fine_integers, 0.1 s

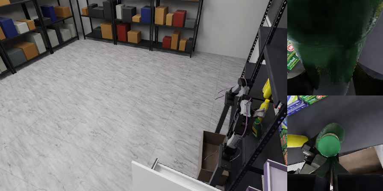R 130 -150 234, 81 7 -58, -22 -88 -42, 0. L 213 -95 87, 72 -69 -10, -64 -60 -49, 55. Camera -277 -1420 1267, -31 73 -61, 92 39 0
12966,-15025,23396,-25001,5728,-12684,0,21284,-9502,8681,17752,-13138,19888,5479

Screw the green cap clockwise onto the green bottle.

13363,-15121,23968,-24685,6113,-12837,0,20805,-9896,8770,17542,-12904,19789,1570
